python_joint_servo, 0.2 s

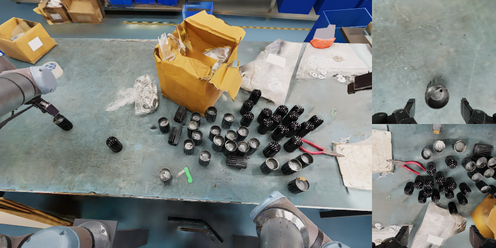R joints 44 -126 111 -94 -69 -41, 377 -414 410, 47 3 -88, 1 100 4, 88. L joints 104 -79 110 -121 -89 38, 466 606 121, 0 0 -100, 40 92 0, 70. Camera 72 -1 750, 50 4 -87, 5 -100 -2
right.servo_j([0.763, -2.195, 1.936, -1.637, -1.208, -0.720])
right.gripper.move(0.088)
left.servo_j([1.820, -1.388, 1.925, -2.108, -1.561, 0.666])
left.gripper.move(0.070)

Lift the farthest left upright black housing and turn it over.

left.servo_j([1.821, -1.324, 1.978, -2.222, -1.561, 0.667])
